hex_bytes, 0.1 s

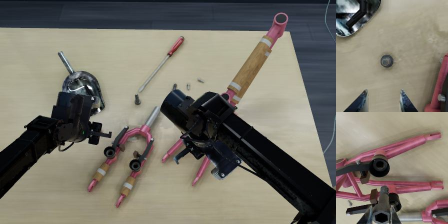R 97 670 300, 17 95 25, -78 29 -56, 19. L -231 769 379, 9 89 44, 98 0 -19, 33. Camera 849, 0 86 50, 100 0 0

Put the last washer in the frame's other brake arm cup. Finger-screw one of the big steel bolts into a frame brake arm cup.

7FC8018177FC7F97EEFFF7FE8068068008008009CA
